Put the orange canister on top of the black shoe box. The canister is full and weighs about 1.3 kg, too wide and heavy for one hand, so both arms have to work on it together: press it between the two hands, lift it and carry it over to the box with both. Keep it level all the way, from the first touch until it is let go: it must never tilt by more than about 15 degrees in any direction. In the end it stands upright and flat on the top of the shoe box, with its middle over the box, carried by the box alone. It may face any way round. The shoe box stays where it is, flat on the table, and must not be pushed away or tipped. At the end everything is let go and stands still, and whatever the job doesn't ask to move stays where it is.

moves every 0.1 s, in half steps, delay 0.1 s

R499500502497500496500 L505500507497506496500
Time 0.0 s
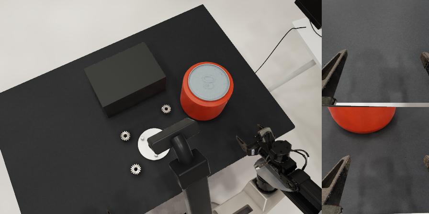C568 R580756330461545580589497545098 L435757250458548577589507544097

R498500504496498491500 L509500514495510493500
R495500509492498485500 L516502525492520489500
R493502510490498481500 L520500534491524488500
R493504517486498476500 L529500547487532482500
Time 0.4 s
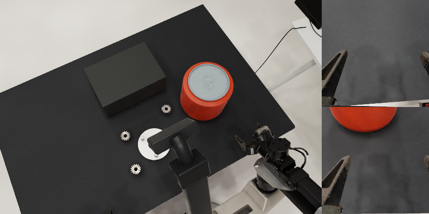C568 R579756331462549578588493547098 L438757254469552580594503535097

R493504521483496473500 L530500555485536481500
R488504527478490470500 L542500570484544480500
R489506533476490469500 L549504578485548478500
R489508537473486474500 L549506586484546480500
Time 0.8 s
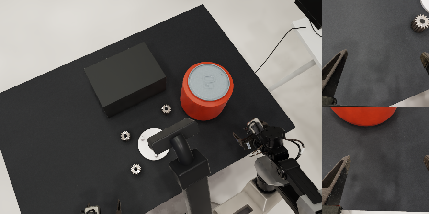C568 R577756335467562571582481555098 L446755265498558581600493507097

R494510540474486477500 L550512588484546483500
R493510539473480483500 L560512596489548483500
R503510545474484488500 L559518598491544484500
R510510549476488494500 L568520601493544483500
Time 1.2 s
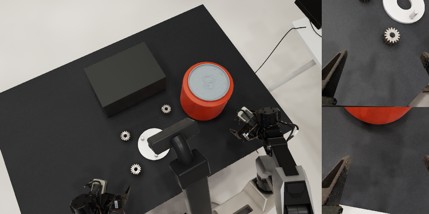C568 R574756342468576556568478570098 L456754283530560574595482476097

R505512541478482499500 L570524602496542486500
R509510541479482505500 L575526604500540487500
R509510541482480508500 L577528605503538486500
R514510542484482512500 L579530606508536486500
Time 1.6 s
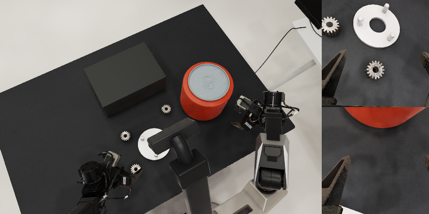C568 R574756350460582542555485582098 L470754303556553564582475449097

R513512539485482515500 L581532607509532487500
R513514539488484518500 L583532606514530487500
R511514538490484519500 L585532607517530486500
R511514538491484520500 L584534605518526487500
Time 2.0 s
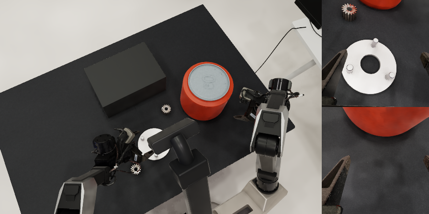C568 R575757357446579530541494591098 L485755324574539555566475429097

R510514537493484521500 L583534604520522488500
R508518536495484522500 L581534598523520487500
R506520535497484523500 L578534596525518486500
R503518533497486523500 L573536585525516488500
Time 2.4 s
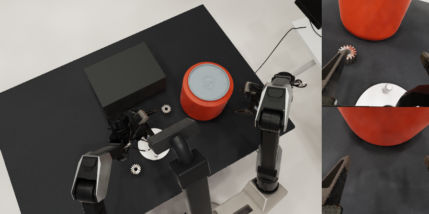C568 R575759363432570520527498596098 L499757344585522548552485416097

R500518530498488521500 L568536573522512489500
R496516525498490517500 L555532557518508492500
R494514520500492513500 L548528546515506492500
R494508515501492512500 L535524532512506495500
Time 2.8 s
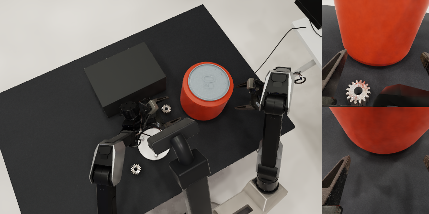C568 R575761369422561514517500598098 L510760358589508545545496411097

R494506511500494509500 L529520522509504496500
R498506508 L517516511
L510512503
L504506500
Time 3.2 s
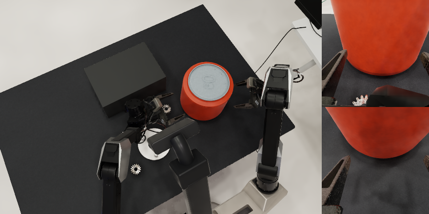C568 R574762370419557511513500599098 L514762362590503543543500410097

hold
hold
hold
hold
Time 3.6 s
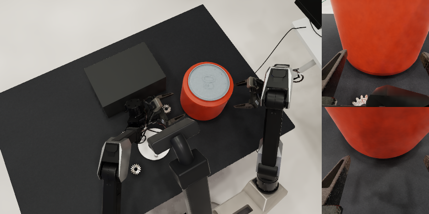C568 R574762370419557511514500599098 L515762362590503543543500410097

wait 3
R486496504 L516496509
R471492507 L531492514
R463490505 L540494515
R462488502 L537500515
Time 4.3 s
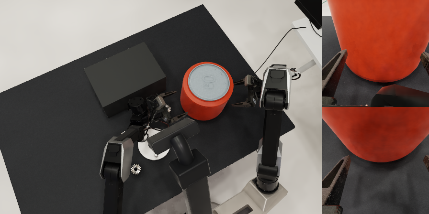C568 R571763372419557511515502599098 L518761364590503543543500410097

R469488499506498501500 L537504504497504501500
R473486495505496503500 L540504490498508499500
R477484492506494506500 L542494482502510496500
R475480491504494509500 L550484470503514495500
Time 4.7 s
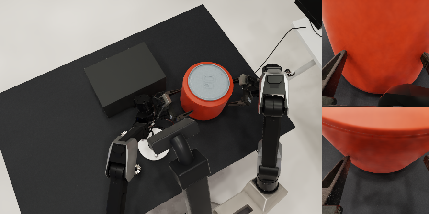C568 R566761373418557512514500599098 L523760366590503543543500410097

R471474491504494514500 L560472460505518491500
R466468491505492516500 L570460454507522490500
R464454492507492517500 L570440454508522489500
R462442491507492517500 L570422451511522488500
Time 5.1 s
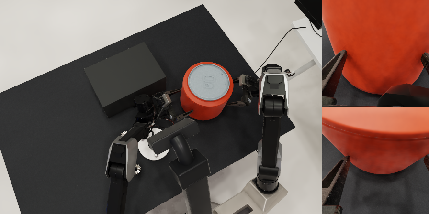C568 R566761372418556511513500599098 L523760366591503542542500409097

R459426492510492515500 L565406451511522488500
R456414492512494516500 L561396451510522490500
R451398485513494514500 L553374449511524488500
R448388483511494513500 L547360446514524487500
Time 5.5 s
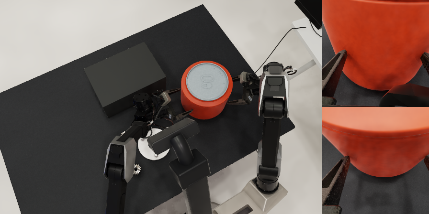C568 R564753372417555512514499599099 L522754365591504542542500409098

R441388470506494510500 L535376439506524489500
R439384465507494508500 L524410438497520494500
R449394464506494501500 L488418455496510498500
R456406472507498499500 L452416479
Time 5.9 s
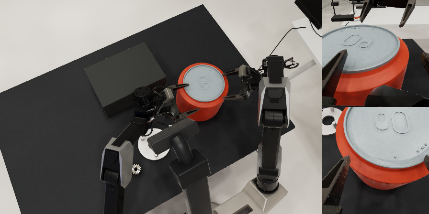C568 R555732368414550512512498599098 L526732356595497531531502405097

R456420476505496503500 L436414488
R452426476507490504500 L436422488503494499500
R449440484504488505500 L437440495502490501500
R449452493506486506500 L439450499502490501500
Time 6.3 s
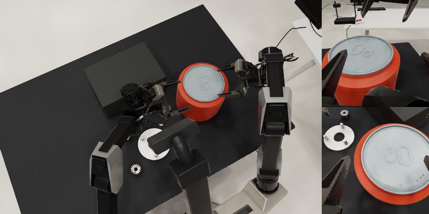C568 R546718364412548509510499600098 L516719354594497533533502406097

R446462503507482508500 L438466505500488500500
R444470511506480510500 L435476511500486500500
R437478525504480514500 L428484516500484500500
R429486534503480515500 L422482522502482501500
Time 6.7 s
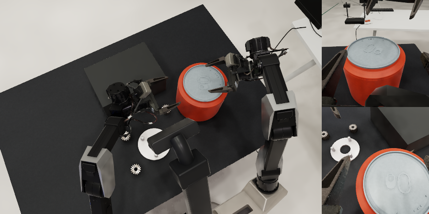C568 R534710364409541500498497600098 L505713355592497540540502408097

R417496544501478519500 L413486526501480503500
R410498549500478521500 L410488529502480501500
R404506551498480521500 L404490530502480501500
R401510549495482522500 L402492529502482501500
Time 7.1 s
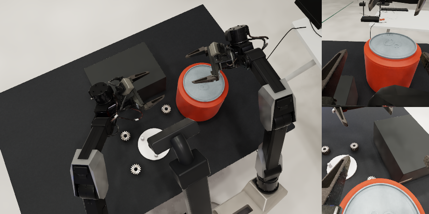C568 R518707372405528486484495599098 L489712360586498551551501414097

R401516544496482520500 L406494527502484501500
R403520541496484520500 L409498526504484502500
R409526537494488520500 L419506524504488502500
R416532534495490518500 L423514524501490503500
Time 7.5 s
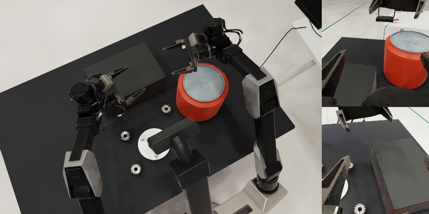C568 R499707379404513474473495596098 L472710365580497559560503420097

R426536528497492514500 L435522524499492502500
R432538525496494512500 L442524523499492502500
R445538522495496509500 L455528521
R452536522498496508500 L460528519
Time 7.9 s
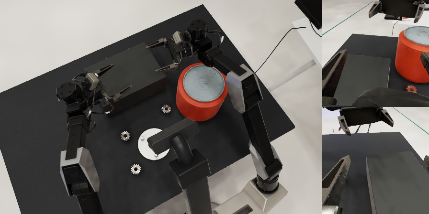C568 R485711383405502468468494595098 L460713369577498563563504423097

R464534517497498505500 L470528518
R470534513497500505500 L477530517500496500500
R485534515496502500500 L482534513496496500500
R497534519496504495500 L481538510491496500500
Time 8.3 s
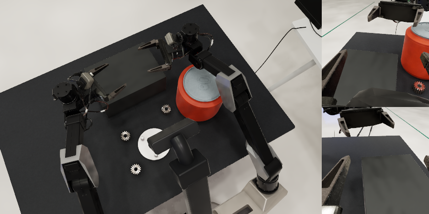C568 R479717386406498467467495594098 L455716372577497564564505424097

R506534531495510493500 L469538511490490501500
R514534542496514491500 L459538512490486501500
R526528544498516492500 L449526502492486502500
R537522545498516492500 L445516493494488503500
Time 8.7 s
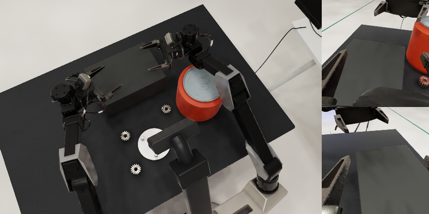C568 R480723392404501473473498596098 L449723374573501569569501427097

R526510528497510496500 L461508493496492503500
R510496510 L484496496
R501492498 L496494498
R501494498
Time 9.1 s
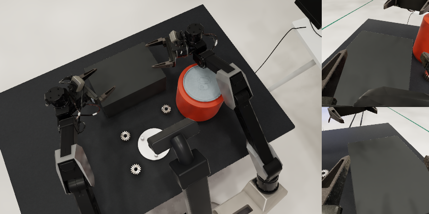C568 R484726397402503478478501598098 L443725374569504572572500431097

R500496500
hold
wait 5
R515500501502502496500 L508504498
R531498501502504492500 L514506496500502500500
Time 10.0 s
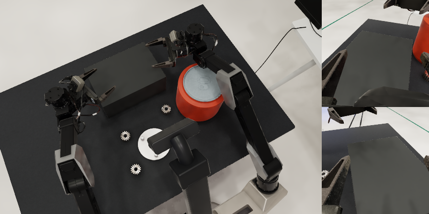C568 R484726397402503478478500598098 L443725373569504572572500431097

R559494505503508486500 L529510493500506500500
R577488510504510484500 L538512493500508500500
R603480515505512482500 L553516490500508500500
R619476519508516481500 L561518488499508502500
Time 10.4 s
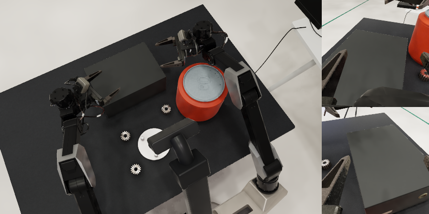C568 R496726398402513484483500599098 L449728372571504570570499429097

R634474525509520480500 L569518482499508502500
R637474524509522482500 L571516482499508502500
R638474527511524483500 L573516478499508502500
R638480522511526483500 L573516478501508503500
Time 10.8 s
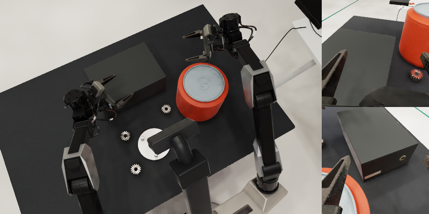C568 R522723404404526498497494600098 L462732369575506566566500425097

R636486517511528483500 L571518477501508503500
R637490512514528483500 L571520477499508502500
R633502501513528480500 L571524477499508502500
R630512495511528479500 L571526477501508503500
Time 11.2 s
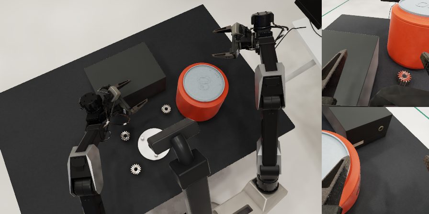C568 R550721408409537519513483598098 L476736365578508562562501422097

R618532480506526480500 L570532479501510503500
R607546469503524481500 L570534479500510500500
R583566452496518482500 L569540482498508499500
R565578439493512483500 L570550483498510499500
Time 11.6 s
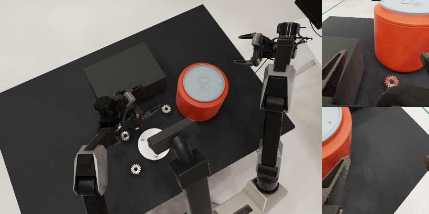C568 R573728404420549536525472593098 L489740361581507558558503419097

R534588425485504490500 L567556489498510499500
R513594416479498493500 L566560492498510499500
R488592412473490499500 L562562495497510496500
R471588410470486504500 L557564495498510495500
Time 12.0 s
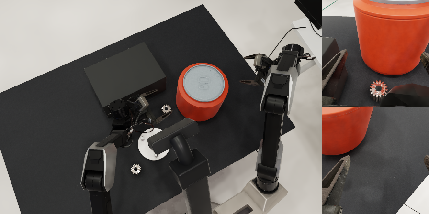C568 R579745389425558531522477595098 L501749359584506553553503415097

R465572422473484508500 L547558498498508495500
R464560433474486511500 L539554499497506496500
R471544453479490509500 L530540500499504497500
R479532464482492508500 L522528501499504497500
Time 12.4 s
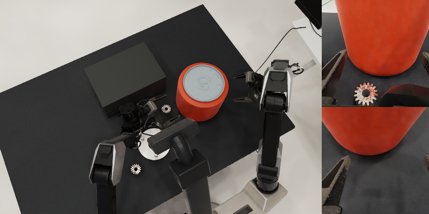C568 R572758375420559513511493599098 L509759358587504549549500413097

R490516481491496504500 L513516500
R498510492495500502500 L506506501
R501504498
hold
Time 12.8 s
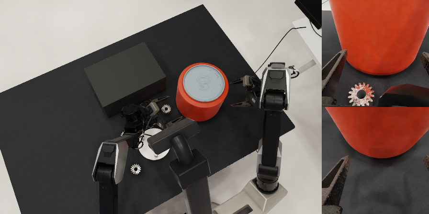C568 R570761371418557508508498600098 L511762358588504548548499412097

hold
hold
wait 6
R485498503 L515500510
R467496507 L530498521
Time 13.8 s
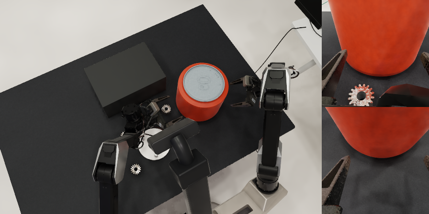C568 R569761372418557508509500600098 L511761359588503548548500412097

R459494505502498501500 L536500522
R460488503504496500500 L535504519
R467488498505494503500 L536504506500504500500
R472484494506494506500 L541502491501508498500
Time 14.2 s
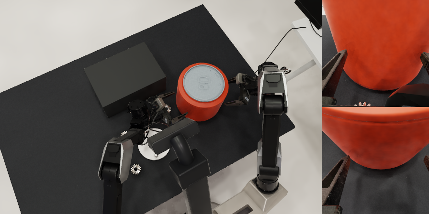C568 R563761373418557507509502600098 L517760363588503548548500412097

R475482491505494507500 L543494480500512496500
R471478491505492512500 L553486469501516494500
R466470491508490515500 L563472459505520491500
R459462487507488520500 L574460451507524490500
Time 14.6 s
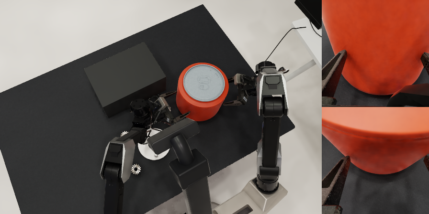C568 R561761373418556507508501600098 L519760363588502548548500412097

R457448488509488521500 L574442451508524489500
R457434486509490521500 L572422450511524488500
R455414487512490520500 L569406448511524488500
R452400488516490517500 L565396447510526490500
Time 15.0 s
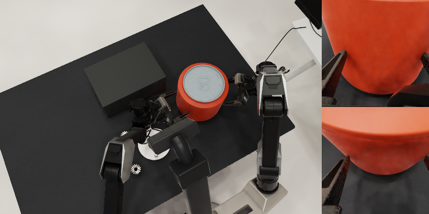C568 R561759372417556506509503600099 L519759363588503547547499412097

R447384480516490517500 L557376445511526488500
R445376475514492517500 L552360442514526487500
R438366467514492517500 L541344436517524486500
R436358459514492517500 L533332431517524486500
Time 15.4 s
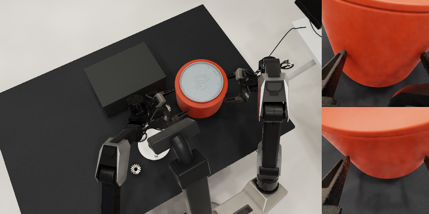C568 R558745370417556507509501600099 L516750361589506546546496411098

R430358453513492518500 L523332428518524487500
R427366454515490519500 L516338429519522485500
R421380457514484521500 L507354433519520485500
R419390461512480525500 L502368437517518486500
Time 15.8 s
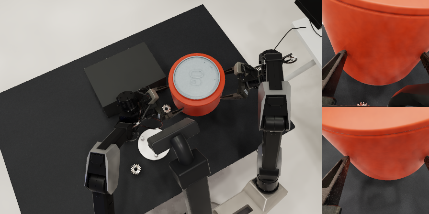C568 R551727365417555508510501600099 L509733357589507546546496411098

R416404471513476527500 L500384450518516487500
R415416477512472529500 L497396460518514487500
R407424486512468532500 L490408472518510487500
R401430494511464535500 L483416482517508489500
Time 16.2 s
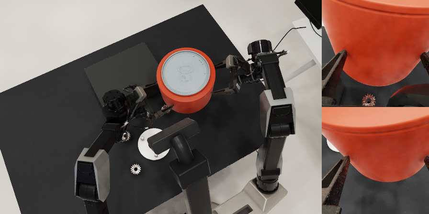C568 R539718366414550503505502600099 L498724356586507550551496414098

R391434505510460540500 L473422492517506489500
R382440512508456543500 L465426502517504489500
R375446512508456545500 L460430506519502490500
R372452510503458545500 L459432508520502493500
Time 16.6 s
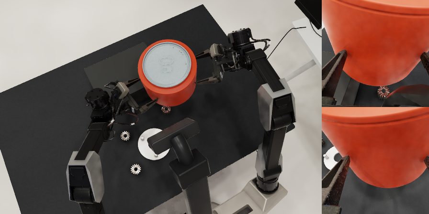C568 R522714375408538494494501600099 L483720360581506559559496420098

R375460501501460544500 L461438509520504493500
R379466494502460542500 L464442508520506493500
R386476484502462538500 L474448506521510495500
R391482480502464535500 L478452506522512496500
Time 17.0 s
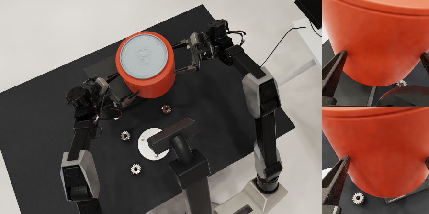C568 R502713385403520484484500599099 L465719366574506567567496426098

R399488473499466531500 L490456506521514495500
R406492468500468530500 L502464505520514497500
R417490460502470526500 L516468504520516497500
R425488453505470525500 L524470502518518496500
